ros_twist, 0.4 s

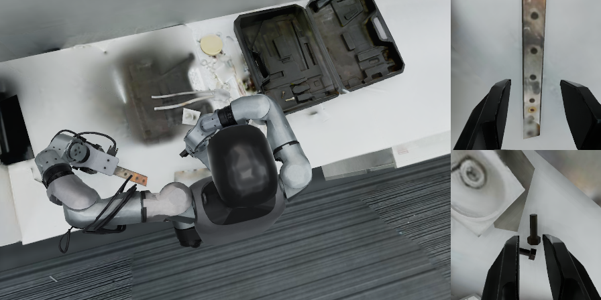R 154 43 15, -7 -7 -100, -53 85 -2, 18. L 163 325 82, -13 -18 -98, -84 54 1, 42. Camera 0 133 1023, 14 -17 -97, -20 -97 14

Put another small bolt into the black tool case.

right_twist: {linear: {x: -0.002, y: -0.001, z: -0.005}, angular: {x: 0.00, y: 0.00, z: 0.00}}
right_gripper: {position: 0.018}
left_twist: {linear: {x: 0.000, y: 0.000, z: 0.000}, angular: {x: 0.00, y: 0.00, z: 0.00}}
left_gripper: {position: 0.042}
